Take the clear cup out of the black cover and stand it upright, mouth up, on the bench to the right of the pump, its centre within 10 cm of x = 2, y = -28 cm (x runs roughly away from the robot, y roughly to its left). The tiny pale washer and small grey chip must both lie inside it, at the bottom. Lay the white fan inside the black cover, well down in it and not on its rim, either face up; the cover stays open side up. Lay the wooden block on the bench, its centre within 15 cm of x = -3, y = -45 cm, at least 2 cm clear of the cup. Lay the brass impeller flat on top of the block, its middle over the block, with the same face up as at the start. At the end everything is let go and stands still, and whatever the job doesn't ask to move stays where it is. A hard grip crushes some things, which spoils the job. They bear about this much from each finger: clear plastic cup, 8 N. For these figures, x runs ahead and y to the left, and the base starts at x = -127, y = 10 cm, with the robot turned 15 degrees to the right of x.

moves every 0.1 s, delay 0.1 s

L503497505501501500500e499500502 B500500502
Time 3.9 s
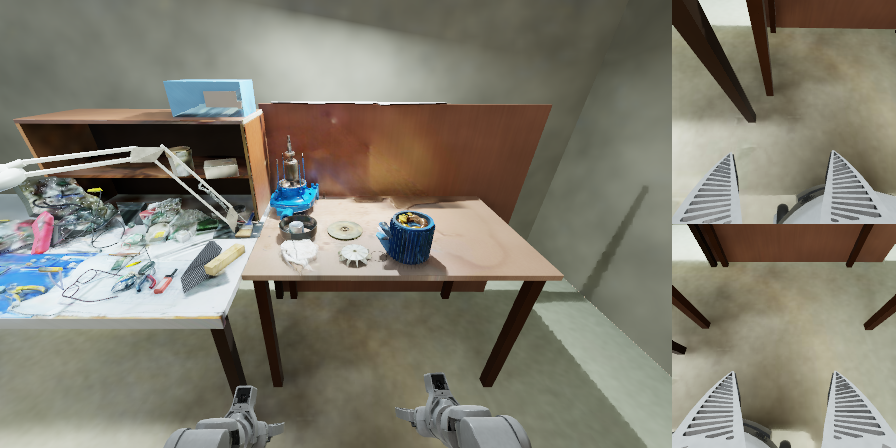C530 R560714358498586552600500503119e553611238 L448720349500589546600498503119e438610236 E500530

L511488519503503499500e497501509
L524475539506507498500e493501520
L536460557509510497500e489500530
L545447569511514497500e486498540
L553435575513517498500e483495548
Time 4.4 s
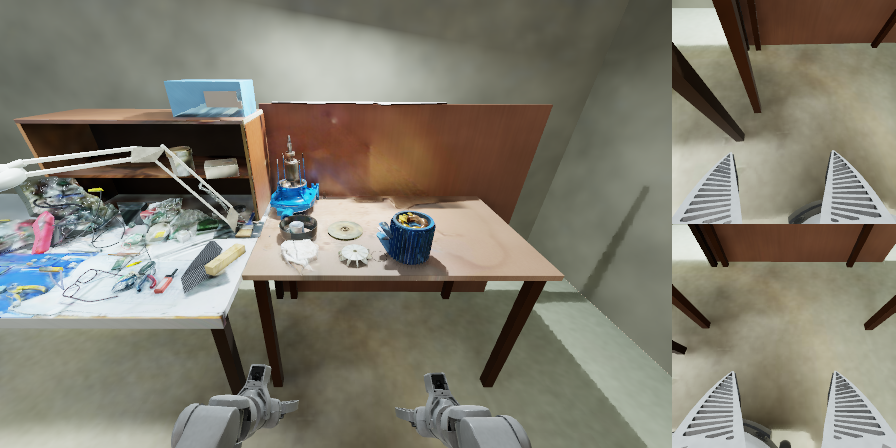C530 R560714357498586552600500503119e553611238 L459710365509584553600495491119e435610244 E500530

L560425574514520498500e480490555
L563419568514522500500e478484560
L561417559514524502500e476477564
L557419547512525504500e475469565
L547427534511525507500e474461565
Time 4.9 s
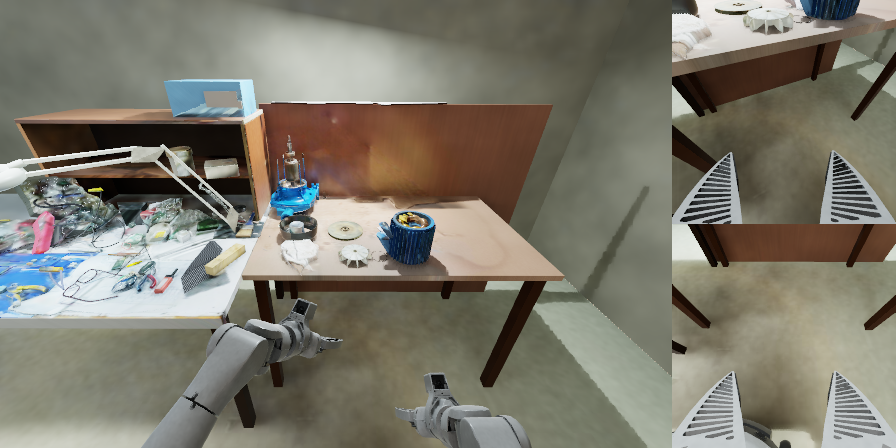C530 R560714357498586552600500503119e553611238 L493674394533571562589499453119e425603270 E500530

L534437523509524510500e473452562
L516450514507522513500e472445557
L495461508504519516500e472438550
L474471504502516518500e472433542
L452478503499513519500e471430532
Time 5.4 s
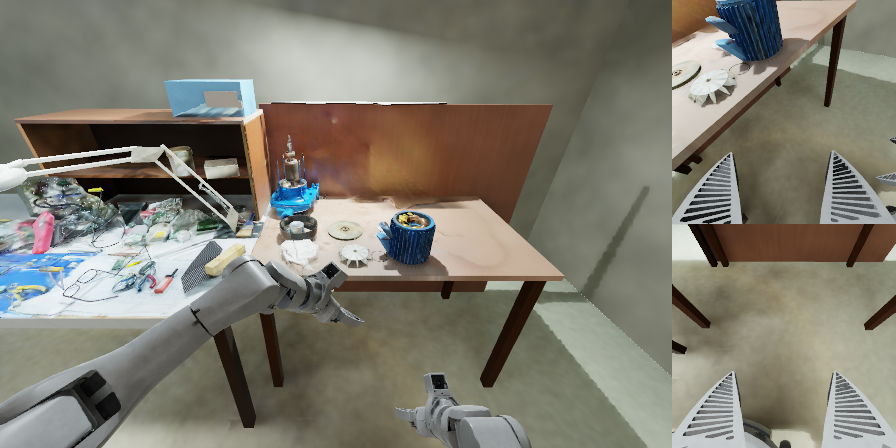C530 R560714357498586552600500503119e553611239 L507653397543574551561518423119e412579296 E500530

L433482501497508519500e471428522
L418482499495503518500e471428512
L407480496494499517500e471430502
L402478493493495514500e472435493
L403475487492492511500e474440485
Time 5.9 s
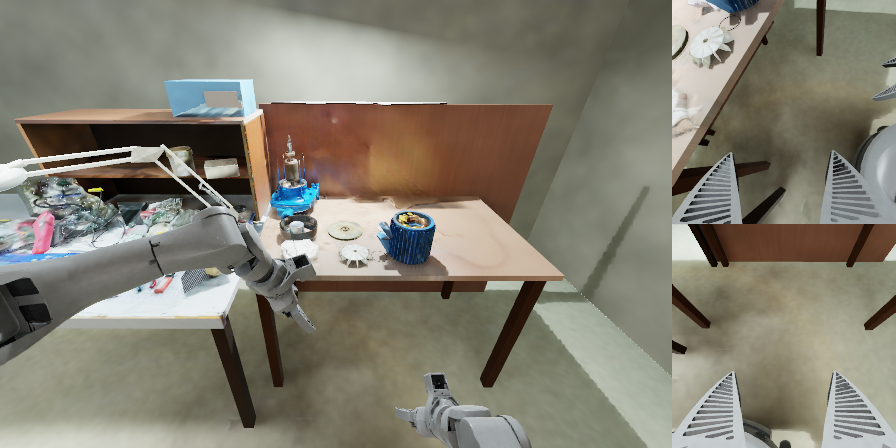C530 R560714357498586552600500503119e553611239 L473650390523590536545523414119e399547304 E500530

L408473481492490509500e476446479
L418472475492488506500e478454475
L430473471492488503500e480461472
L443476469492488500500e482468470
L456478469493488498500e484475471
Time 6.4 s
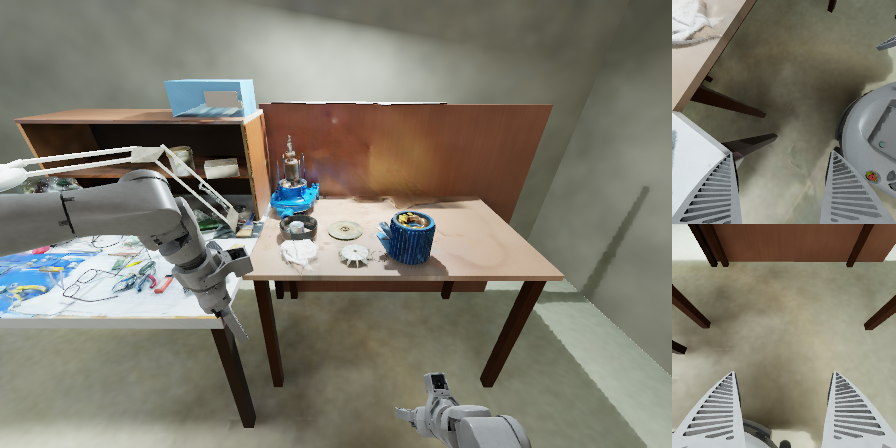C530 R560714357498586552600500503119e552611239 L434642374508597521558513419119e388525294 E500530

L468480471494489497500e487481472
L478484474495491496500e489486475
L486488479497492496500e491490479
L492490485498494497500e494494484
L495492492499497498500e497497491
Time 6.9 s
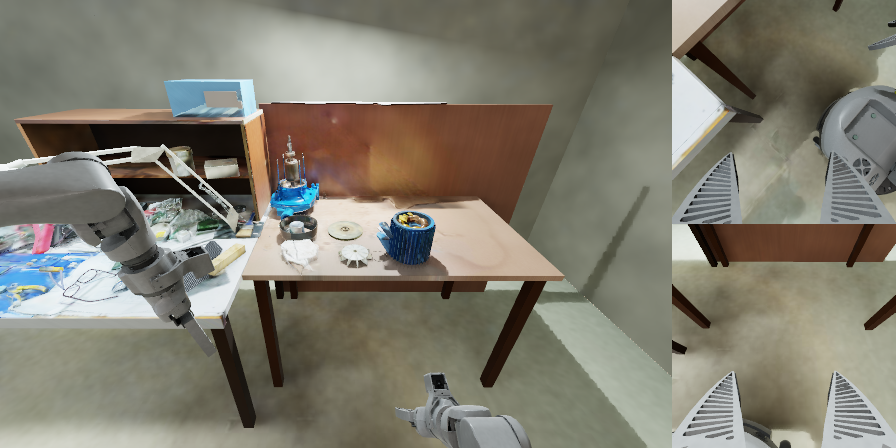C530 R560714357498586552600500503119e552611239 L422636359511598513570501429119e383517283 E500530

L498497495e499498496
hold
L501498502
L501499502
hold
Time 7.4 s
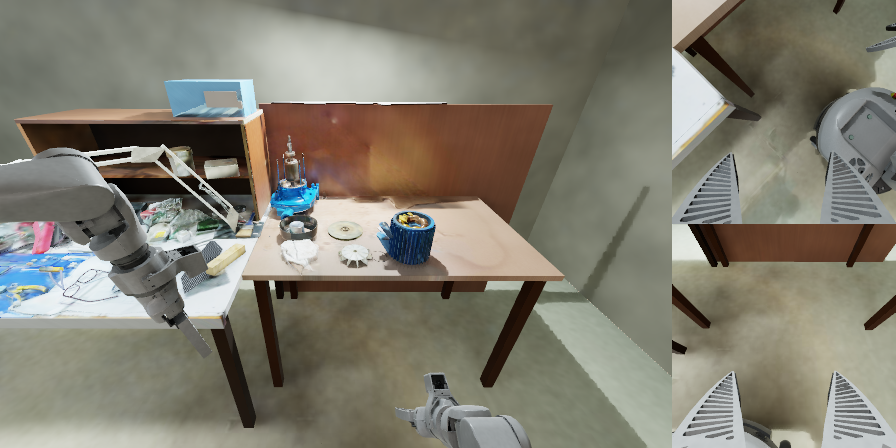C530 R560714357498586552600500503119e552611239 L421635357513598512572500430119e382516281 E500530

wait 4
R495497505501499501500e500500502
R481488518503496502500e500501507
R460474536505492504500e500501516
R440459553508487506500e500501525
R423443563511483507500e500501533
R410428567513480507500e500499539
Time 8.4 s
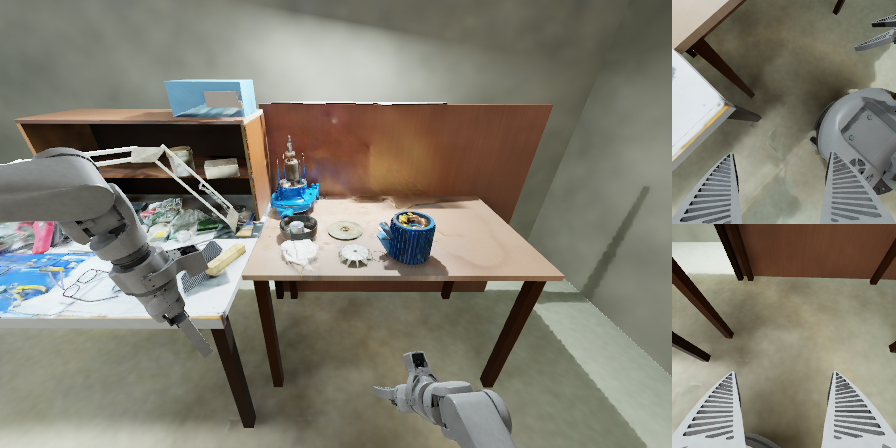C530 R540703372485581557598507517119e552611246 L421635358513598512571500430119e382516281 E500530

R400415564514476507500e501497546
R393405556514473506500e502493552
R392399542515471503500e503489556
R394398526515469501500e504485558
R401402509514467498500e505480560
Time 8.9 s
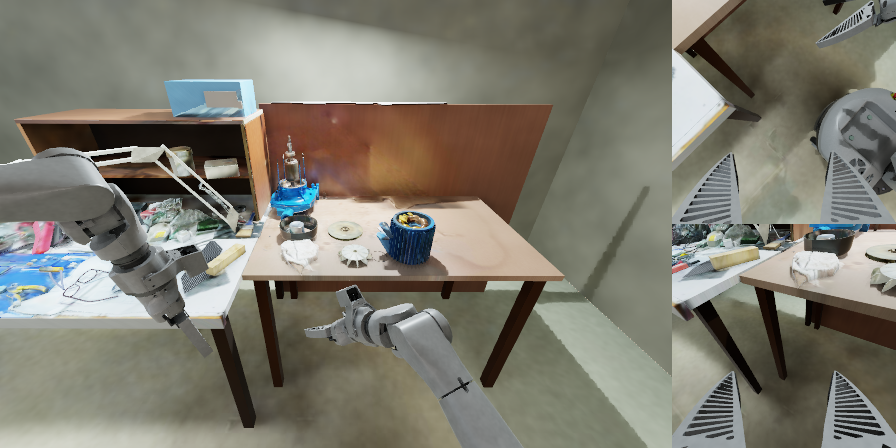C530 R486662394449564557579508561119e553608268 L421635358513598512571500430119e382516281 E500530

R413412494513467494500e506475561
R428425482513468490500e507470560
R446441474512470487500e509466557
R466457471510472484500e511461554
R486471472509475481500e512457551
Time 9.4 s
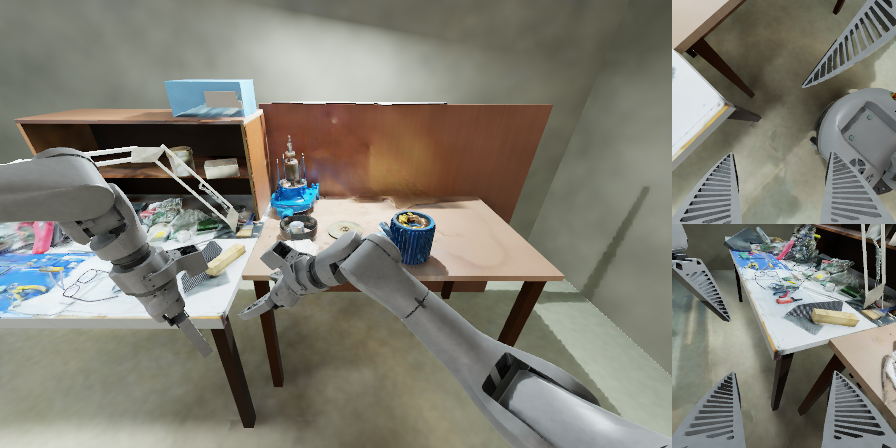C530 R447628382431565533532486594119e555595295 L421635358513598512571500430119e382516281 E500530

R504482477508479479500e513454547
R521491484507482477500e513452542
R534495492506486477500e513451537
R545495500505490477500e513451531
R551495505504493478500e513452526
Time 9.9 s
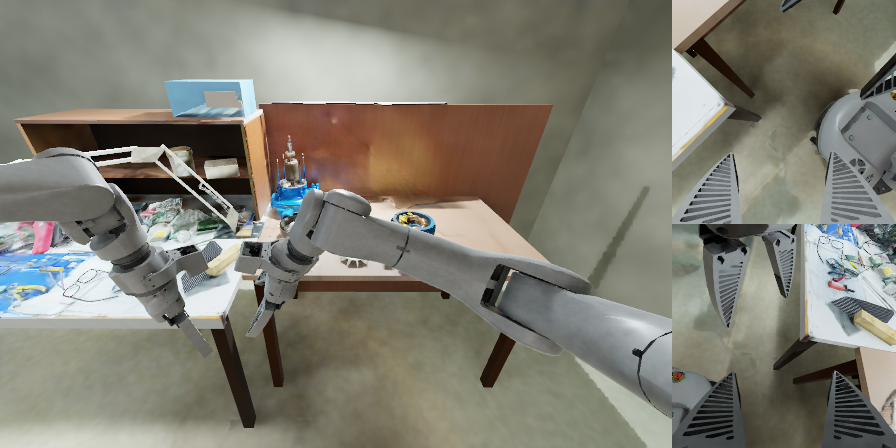C530 R454626370452585519490473596119e561574315 L421635358513598512571500430119e382516281 E500530

R554493510504496480500e513455521
R553491512504498482500e512459516
R548491511503500484500e510464512
R540490510502501488500e508470509
R530491509502501492500e507478506
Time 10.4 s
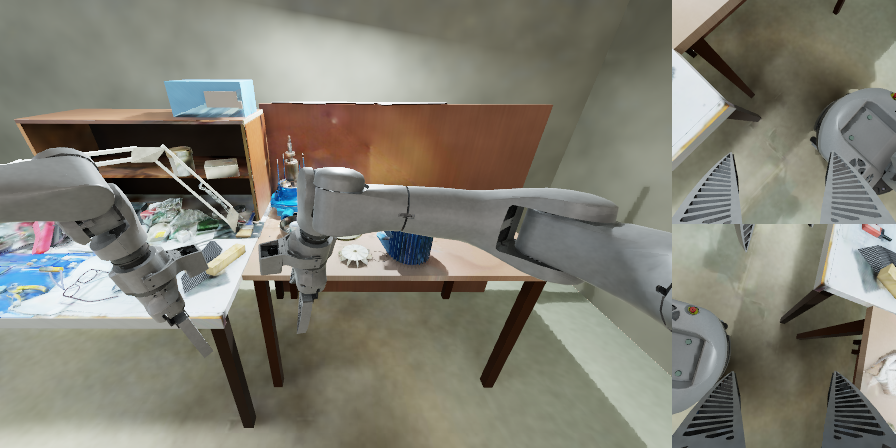C530 R479624372480596521476475594119e566555324 L421635358513598512571500430119e382516281 E500530

R519494505501501495500e504487503
R508497501e501495501
R503499500
hold
hold
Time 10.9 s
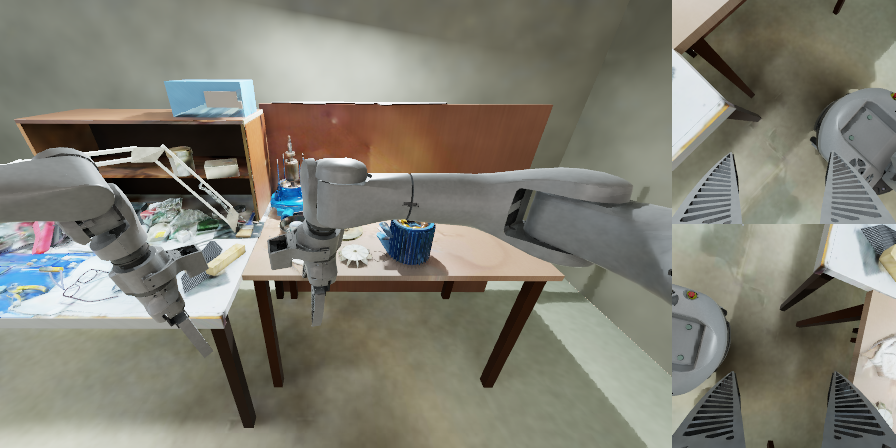C530 R485622374486596522475475594119e568550326 L421635358513598512571500430119e382516281 E500530

hold
B505499502
B510497503
B514496504
B518495505
B520494506
B521494506
B521493506
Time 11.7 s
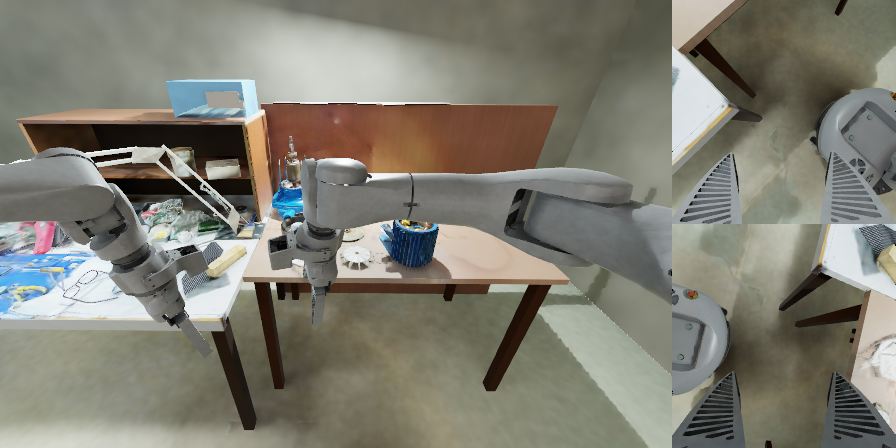C531 R487624367486596522475475593119e570551319 L423636350513598512572500430119e385518273 E500530

B522493506
B522493506
B522493506
B522493506
B521493506
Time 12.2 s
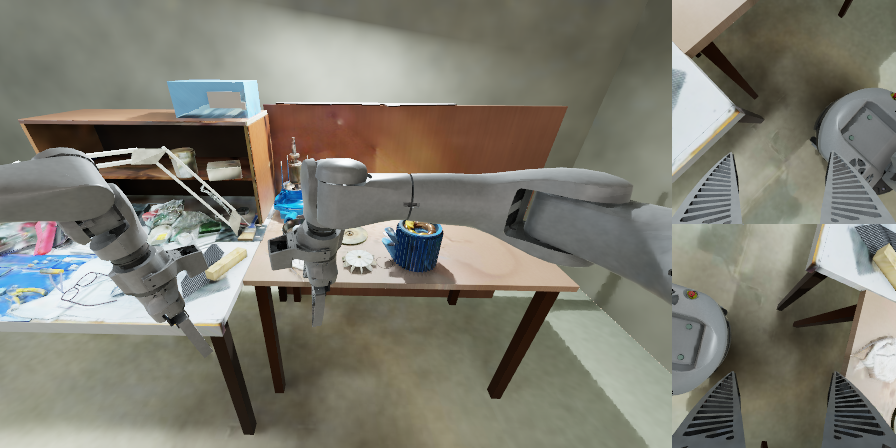C529 R485621369486596522476475594119e567548320 L421633353513598512571500430119e382515276 E500530

B521493506
B521493506
B521493506
B521493506
B521493506
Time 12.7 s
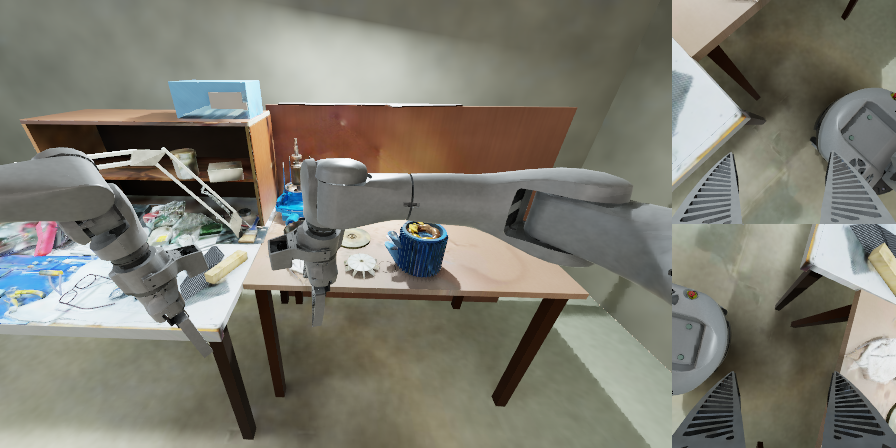C530 R485623371486596522475475593119e567550323 L420635355513598512572500430119e382517278 E500530

B521493506
B522493506
B522493506
B522493506
B522493506
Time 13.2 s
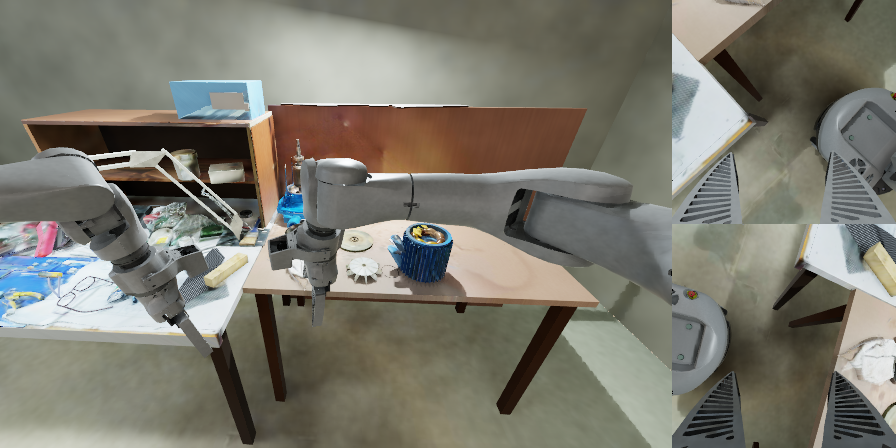C530 R488623370486596522475475594119e571550321 L424635354513598512571500430119e385517277 E500530

B521493506
B521493506
B521493506
B521493506
B521493506
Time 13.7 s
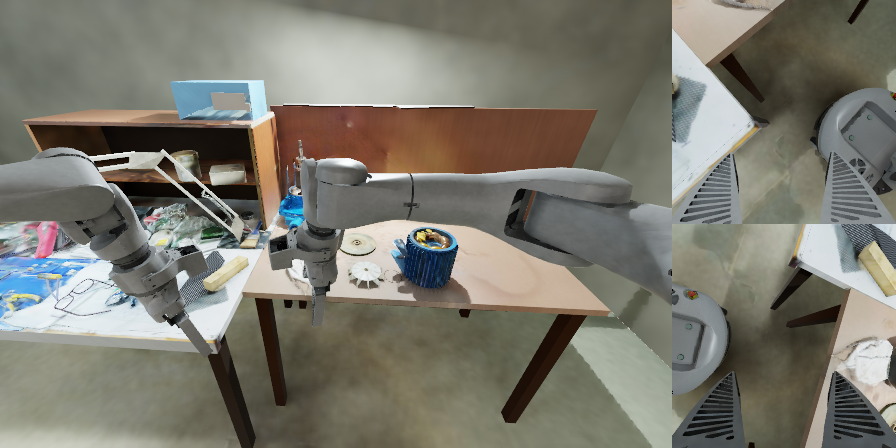C530 R485622370486596522476475594119e567549321 L420635353513598512571500430119e381516277 E500530

B521493506
B521493506
B521493506
B521493506
B521493506
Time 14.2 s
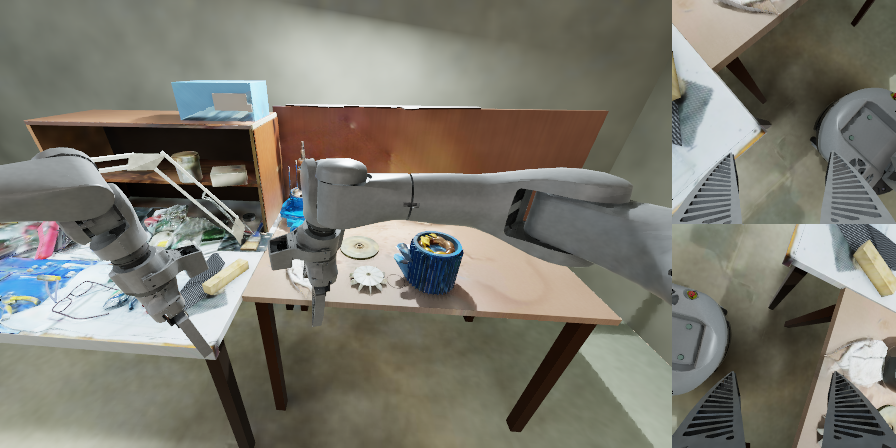C530 R485621368486596522476475594119e567549319 L420634352513598512571500430119e381515276 E500530

B522493506
B522493506
B522493506
B521492506
B521492506
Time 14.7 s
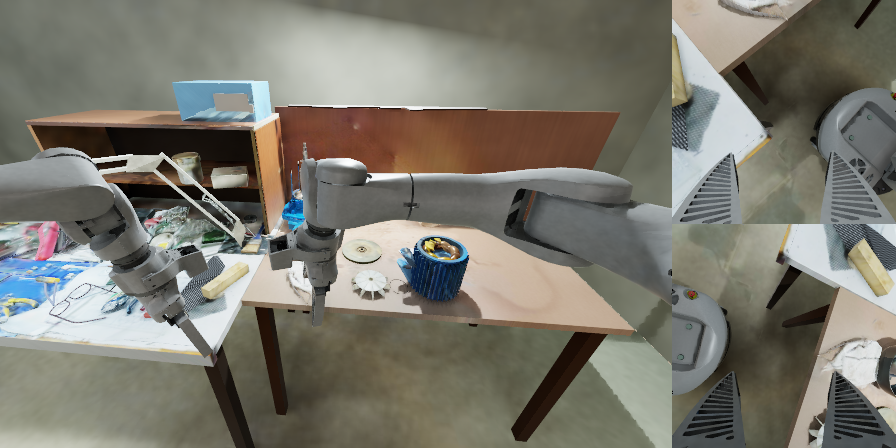C531 R482619370486596522475475593119e565547322 L417632354513598512572500430119e379513277 E500530

B521492506
B521493506
B521493506
B521493506
B521493506
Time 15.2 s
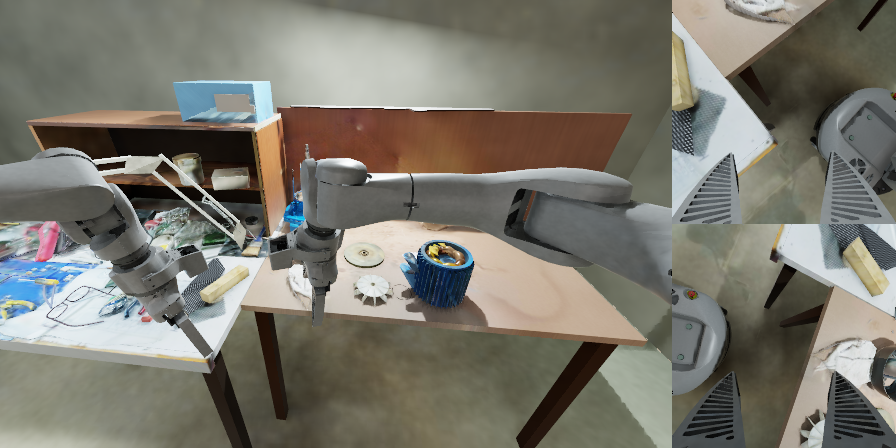C531 R486622367486596522476475594119e568550318 L421635351513598512571500429119e382516275 E500530

B521493506
B521493506
B521493506
B521493506
B522493505
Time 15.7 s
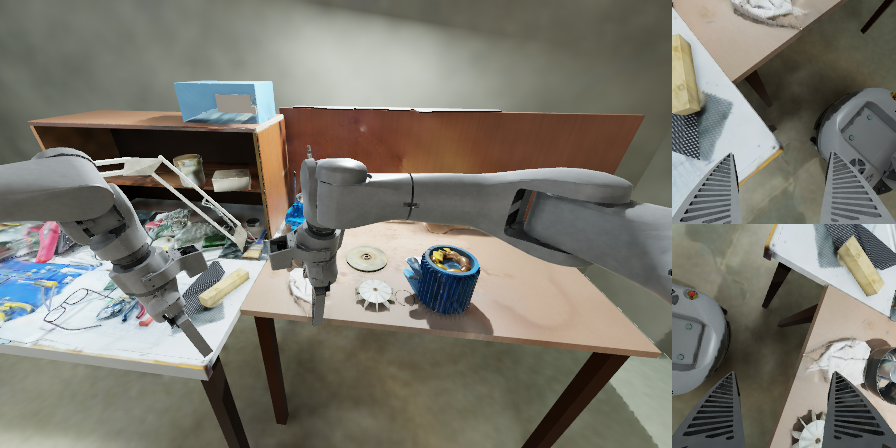C530 R486620371486596522476475594119e568548322 L421633355513598512571500430119e382514278 E500530

B522493506
B522493506
B521493506
B521492506
B521492506
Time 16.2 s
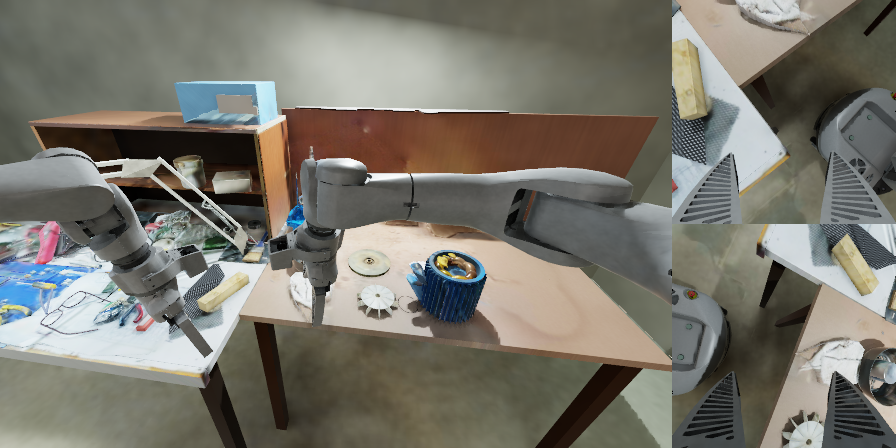C530 R487617368486596522475475594119e570544319 L423629351513598512571500430119e384510275 E500530

B521492506
B521493506
B521493506
B521493506
B521493506
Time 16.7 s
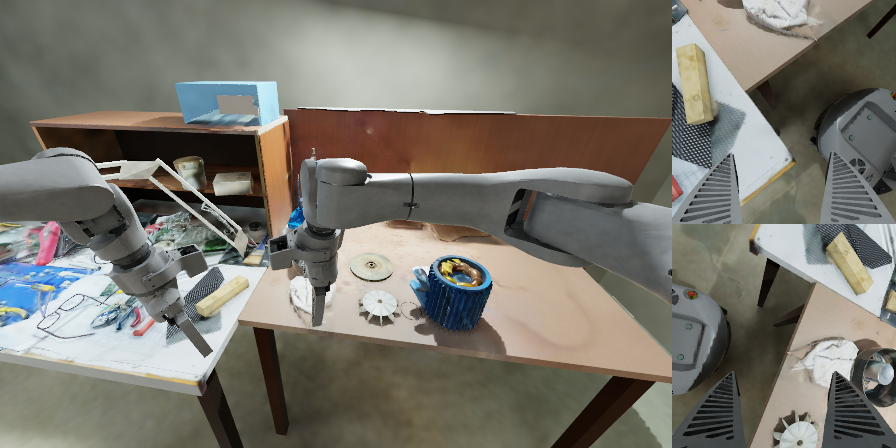C530 R486621368486596522476475594119e569549319 L422634352513598512571500430119e383515276 E500530

B521493506
B521493506
B521493506
B521493506
B521493506
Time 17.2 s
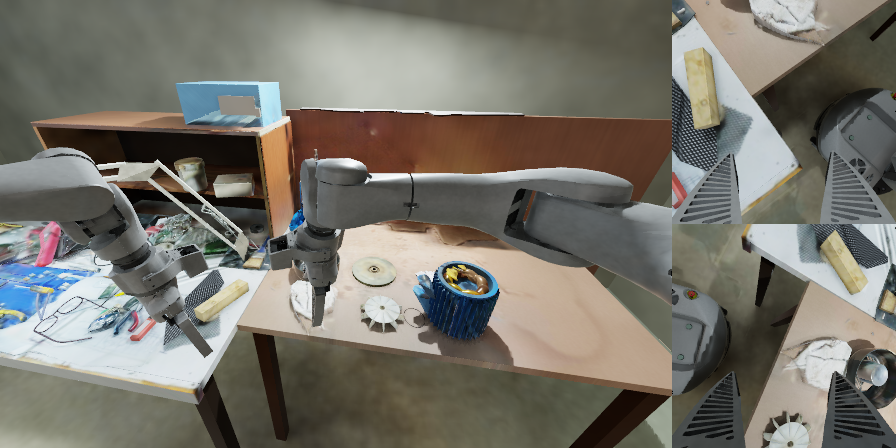C530 R486620370486596522476475594119e569548321 L422633354513598512571500430119e383514277 E500530

B521492506
B521492506
B521492506
B521493505
B521493506
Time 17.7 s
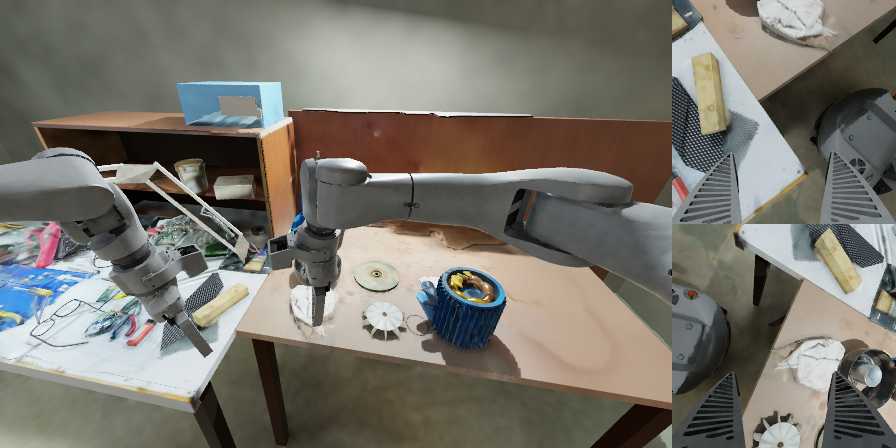C530 R485621369487596523477475594119e566548318 L420633354513598512570500428119e380515278 E500530

B521493506
B521493506
B521493506
B521493506
B521493506
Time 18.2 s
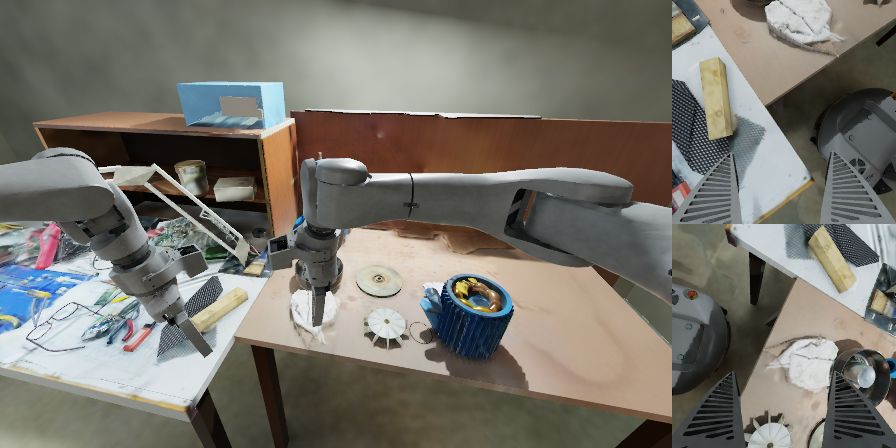C530 R486624367486596522476475594119e568552318 L421637350513598512571500430119e382518274 E500530

B521493506
B521492506
B521492506
B521492506
B521493506
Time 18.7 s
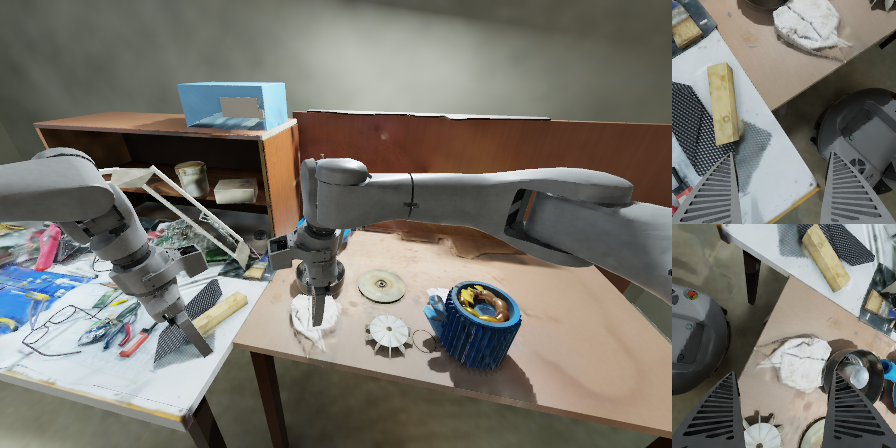C529 R486619370486596522475475593119e569547321 L422632353513598512572500430119e384513276 E500530

B521493506
B521493506
B521493506
B521493506
B521493506
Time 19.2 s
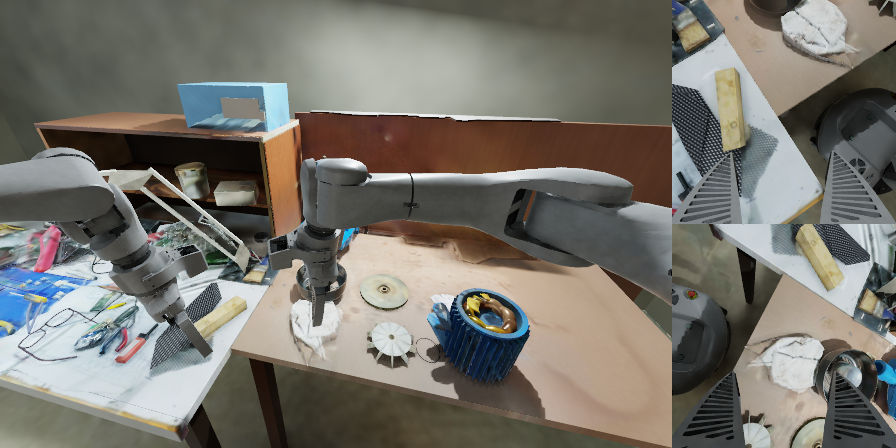C529 R481619366486596522475475594119e564547318 L417632350513598512571500430119e378513273 E500530

B521493506
B521492506
B521492506
B521492506
B521493506
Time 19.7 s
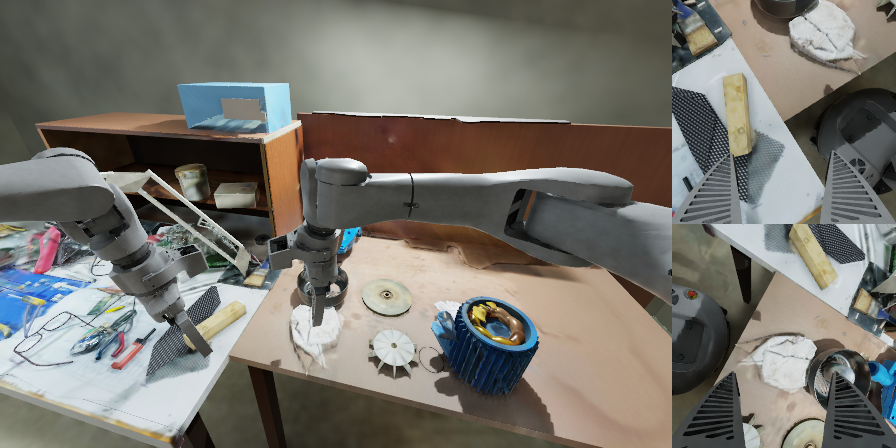C530 R485625368486596522475475594119e568553319 L421638352513598512571500430119e382519275 E500530

B521493506
B521493506
B521493505
B521493506
B521493506
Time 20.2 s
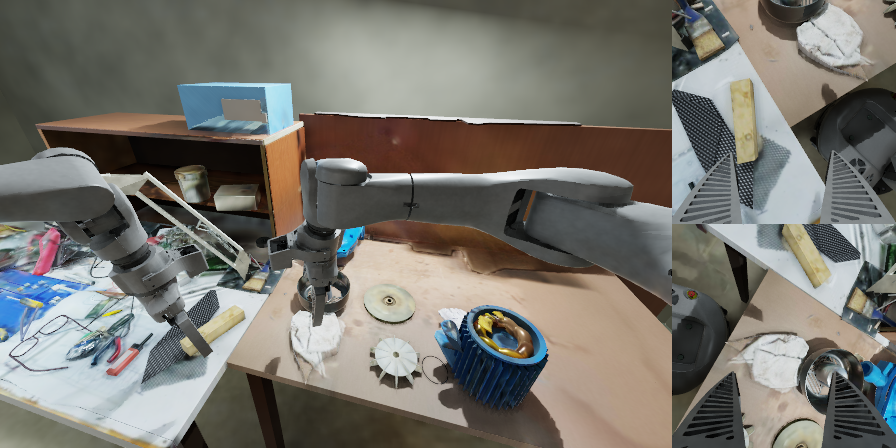C530 R485623367486596522475475593119e568551318 L421636350513598512572500430119e382517273 E500530

B521493506
B521493506
B521493506
B521493506
B521494506
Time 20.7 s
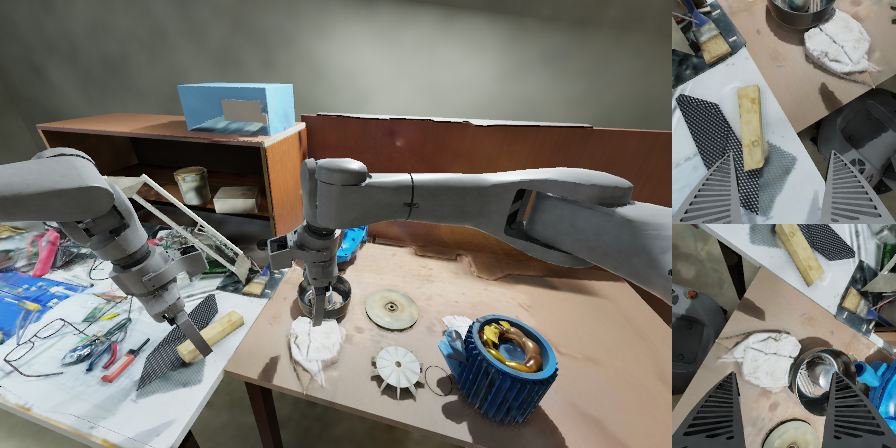C530 R486622369486596522476475594119e568549320 L421634354513598512571500429119e382516277 E500530

B521494506
B521494506
B521494506
B521494506
B521494506
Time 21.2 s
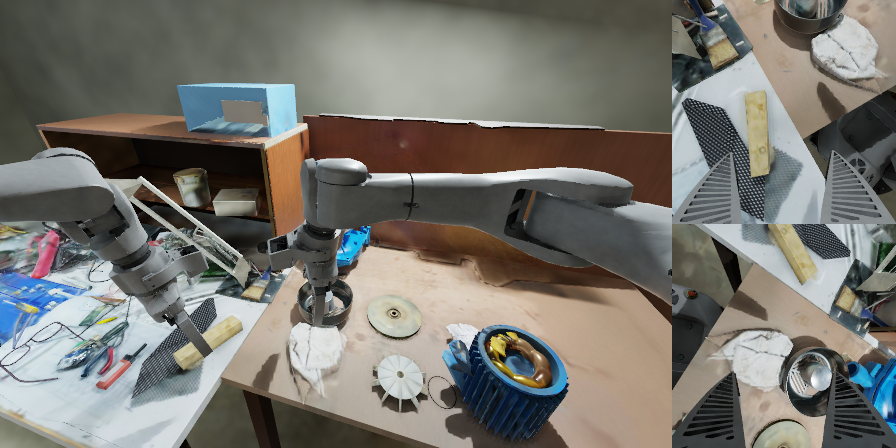C530 R485621369486596522475475594119e567548320 L420633353513598512571500430119e381515276 E500530

B521494506
B522495506
B522495506
B522495506
B522495506
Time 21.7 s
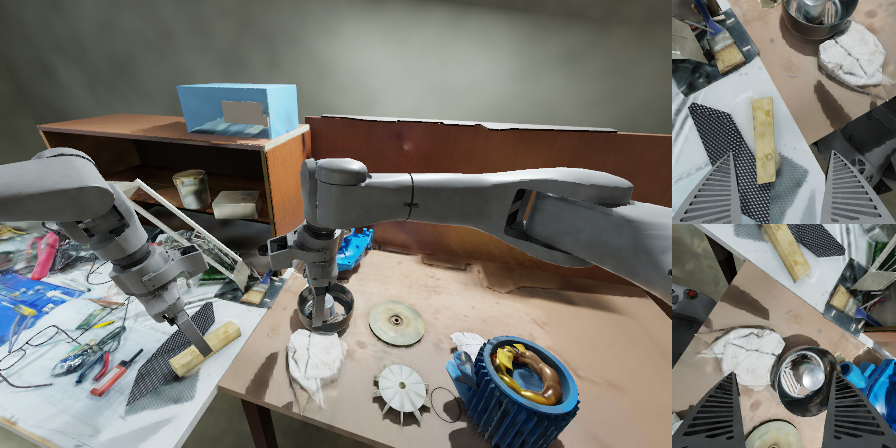C530 R487621367486597522475475594119e570548319 L423633351513598512571500430119e384515274 E500530

B522496506
B522496506
B522496505
B522496506
B522496506
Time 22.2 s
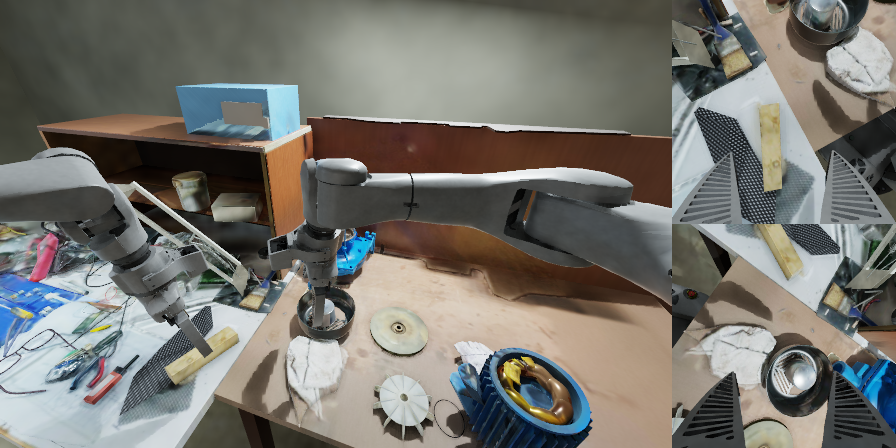C530 R486621369486597522476475594119e569549320 L422634353513598512571500430119e383515276 E500530

B522497506
B522497506
B522497506
B522497506
B522496506
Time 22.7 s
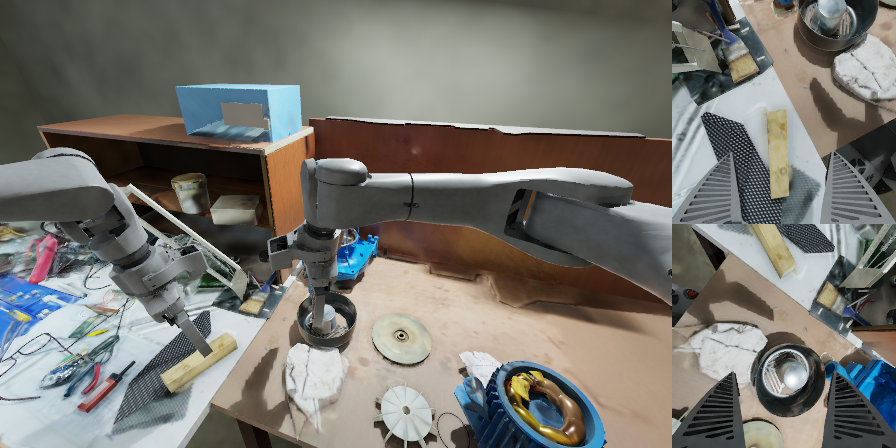C530 R485621370486597522475475593119e568548322 L421633353513598512572500430119e382514276 E500530

B522496506
B522496506
B522496506
B517498504
B512499502
